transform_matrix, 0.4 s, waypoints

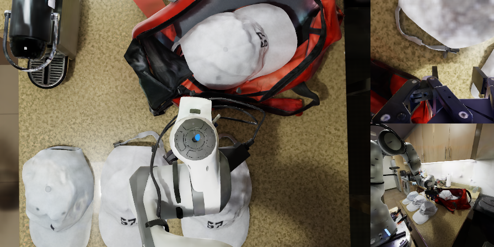R 499 -2 73, -2 1 -100, -62 78 2, 53. Camera 510 9 1155, 3 0 -100, -2 -100 0
matrix: -0.781 -0.624 -0.019 0.499 -0.624 0.781 0.011 -0.002 0.008 0.020 -1.000 0.073; gripper: 0.053

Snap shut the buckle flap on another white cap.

matrix: -0.747 -0.665 0.005 0.500 -0.665 0.747 0.003 -0.002 -0.006 -0.002 -1.000 0.034; gripper: 0.052
